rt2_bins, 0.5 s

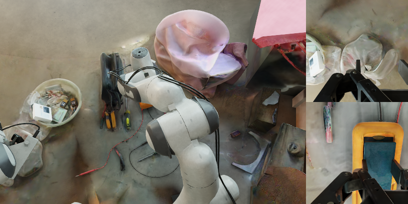R 581 -146 61, -7 -1 -100, -14 99 0, 42. L 284 382 342, 6 8 -99, -80 59 0, 63. Camera -10 -74 1315, 39 -8 -92, -20 -98 0

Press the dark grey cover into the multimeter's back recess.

0 128 128 127 128 128 128 162 128 128 128 128 128 128 74
